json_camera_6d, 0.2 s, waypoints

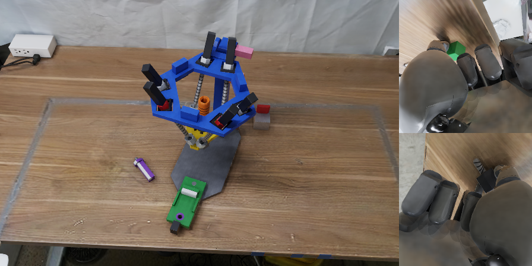R 569 187 920, 48 61 63, -20 77 -60, 27, tips -30 -148 234, -28 -187 237, -7 -141 131, 15 -145 126, 32 -144 124. L -580 198 911, -3 14 99, -100 5 -4, 19, tips -47 146 236, -46 174 236, -18 134 146, 1 139 144, 16 150 121. Camera 853, 1 -61 -79
{"right": {"position": [0.569, 0.187, 0.920], "rotation": [0.852, -0.167, -0.495, -0.198, 0.773, -0.603], "gripper": 0.027, "thumb": [-0.030, -0.148, 0.234], "index": [-0.028, -0.187, 0.237], "middle": [-0.007, -0.141, 0.131], "ring": [0.015, -0.145, 0.126], "little": [0.032, -0.144, 0.124]}, "left": {"position": [-0.580, 0.198, 0.911], "rotation": [0.056, 0.989, -0.140, -0.998, 0.051, -0.041], "gripper": 0.019, "thumb": [-0.047, 0.146, 0.236], "index": [-0.046, 0.174, 0.236], "middle": [-0.018, 0.134, 0.146], "ring": [0.001, 0.139, 0.144], "little": [0.016, 0.150, 0.121]}}

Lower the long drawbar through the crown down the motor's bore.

{"right": {"position": [0.554, 0.164, 0.896], "rotation": [0.853, -0.178, -0.491, -0.186, 0.775, -0.604], "gripper": 0.000, "thumb": [-0.030, -0.148, 0.234], "index": [-0.028, -0.186, 0.236], "middle": [-0.007, -0.141, 0.131], "ring": [0.015, -0.145, 0.126], "little": [0.032, -0.144, 0.124]}, "left": {"position": [-0.576, 0.169, 0.881], "rotation": [0.058, 0.987, -0.151, -0.997, 0.051, -0.049], "gripper": 0.000, "thumb": [-0.047, 0.146, 0.236], "index": [-0.046, 0.174, 0.236], "middle": [-0.018, 0.134, 0.146], "ring": [0.001, 0.139, 0.144], "little": [0.016, 0.150, 0.121]}}
